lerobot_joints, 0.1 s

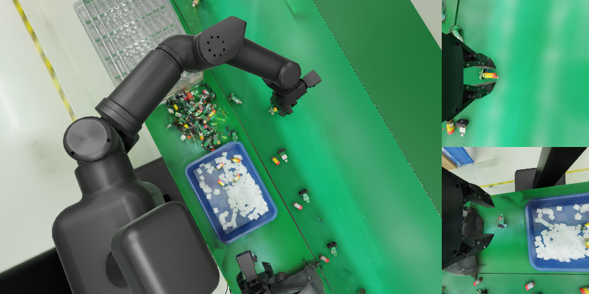R joints 36 -71 16 -154 41 63 71, 183 -288 90, 0 0 -100, 100 0 0, 77. L joints 98 149 65 -62 153 34 46, 509 226 21, 7 2 -100, 24 -97 0, 41. Camera 207 89 1047, 3 7 -100, 93 -38 0
{"right_j1.pos": 36.0, "right_j2.pos": -70.6, "right_j3.pos": 15.6, "right_j4.pos": -153.7, "right_j5.pos": 41.1, "right_j6.pos": 62.9, "right_j7.pos": 71.0, "right_grip.pos": 72, "left_j1.pos": 97.9, "left_j2.pos": 148.8, "left_j3.pos": 65.1, "left_j4.pos": -61.6, "left_j5.pos": 153.0, "left_j6.pos": 34.4, "left_j7.pos": 45.9, "left_grip.pos": 38}

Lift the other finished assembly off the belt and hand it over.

{"right_j1.pos": 36.0, "right_j2.pos": -70.7, "right_j3.pos": 15.6, "right_j4.pos": -153.7, "right_j5.pos": 41.1, "right_j6.pos": 62.9, "right_j7.pos": 71.0, "right_grip.pos": 72, "left_j1.pos": 98.0, "left_j2.pos": 148.9, "left_j3.pos": 65.1, "left_j4.pos": -61.5, "left_j5.pos": 152.9, "left_j6.pos": 34.5, "left_j7.pos": 45.8, "left_grip.pos": 34}
